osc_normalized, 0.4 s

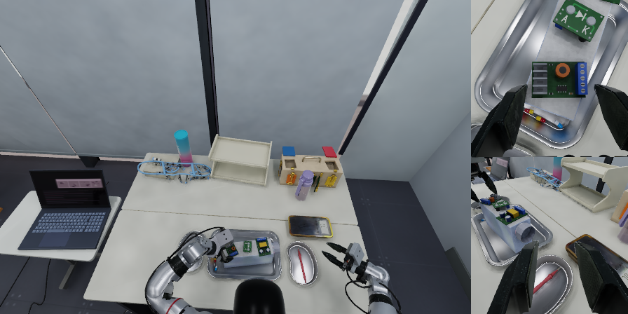R 283 -264 193, 59 78 -18, 80 -60 -1, 35. L 293 97 118, 27 -55 -79, -88 -47 2, 68. Camera -75 47 1052, 68 3 -73, 5 -100 0

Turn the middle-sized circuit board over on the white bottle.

[0.000, 0.000, 0.000, 0.000, 0.000, 0.000, 0.13, 0.000, -0.004, -0.002, -0.002, 0.005, -0.008, -0.68]
